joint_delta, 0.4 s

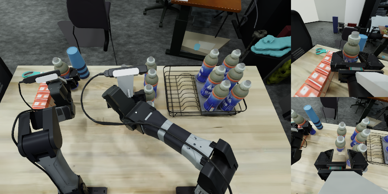R joints 51 101 88 -33 31 28, 381 69 217, 77 13 -62, 18 -98 1, 68. L joints 14 117 58 54 -3 -1, 557 401 159, 95 30 -8, 30 -95 1, 64. Camera -2 -5 848, 50 -2 -86, -1 -100 1

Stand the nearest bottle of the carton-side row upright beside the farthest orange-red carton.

R485561571483510513500 L501509498506502497459
